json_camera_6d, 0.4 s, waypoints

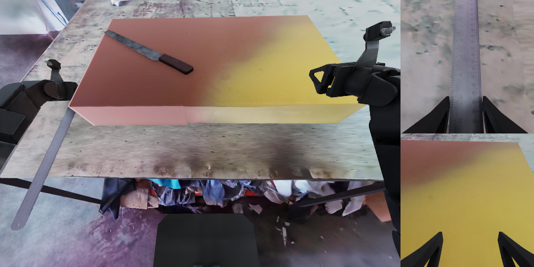R 328 -161 426, -12 -52 84, 99 -12 7, 63. L -512 -172 672, -2 -21 98, 100 -3 2, 37. Base. Camera 503, -1 -50 -86
{"right": {"position": [0.328, -0.161, 0.426], "rotation": [-0.064, -0.844, -0.533, 0.991, -0.119, 0.069], "gripper": 0.063}, "left": {"position": [-0.512, -0.172, 0.672], "rotation": [-0.022, -0.977, -0.214, 1.000, -0.026, 0.017], "gripper": 0.037}, "base": [0.000, 0.000, 0.000]}

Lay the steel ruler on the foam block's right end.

{"right": {"position": [0.328, -0.161, 0.426], "rotation": [-0.065, -0.844, -0.533, 0.990, -0.119, 0.069], "gripper": 0.064}, "left": {"position": [-0.513, -0.288, 0.566], "rotation": [-0.029, -0.986, -0.167, 0.999, -0.032, 0.019], "gripper": 0.024}, "base": [0.000, 0.000, 0.000]}
